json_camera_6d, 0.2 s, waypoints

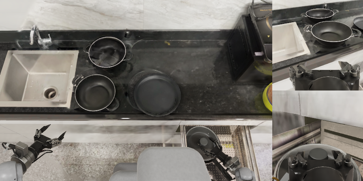R 422 317 1354, -58 -51 63, 78 -58 25, 75. L -384 186 1049, 33 -44 84, 92 34 -19, 88. Camera 1555, -2 -43 -90
{"right": {"position": [0.422, 0.317, 1.354], "rotation": [-0.240, -0.633, -0.736, 0.775, -0.581, 0.247], "gripper": 0.075}, "left": {"position": [-0.384, 0.186, 1.049], "rotation": [0.202, -0.835, -0.512, 0.923, 0.337, -0.186], "gripper": 0.088}}

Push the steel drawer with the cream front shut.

{"right": {"position": [0.422, 0.319, 1.353], "rotation": [-0.241, -0.635, -0.734, 0.774, -0.582, 0.249], "gripper": 0.075}, "left": {"position": [-0.384, 0.186, 1.049], "rotation": [0.202, -0.835, -0.512, 0.923, 0.337, -0.186], "gripper": 0.088}}
